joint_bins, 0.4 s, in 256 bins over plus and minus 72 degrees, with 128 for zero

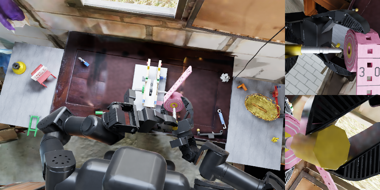R joints -3 -72 54 -145 -11 6 -43, 358 -97 308, 88 47 5, 40 -79 47, 81. L joints -31 30 -47 -154 160 -33 69, 245 -108 380, 4 -88 -47, 56 -37 74, 19. Camera 148 -8 1376, 19 3 -98, 16 -99 0

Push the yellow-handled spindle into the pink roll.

128 128 128 128 128 128 128 106 129 128 130 130 130 131 128 0
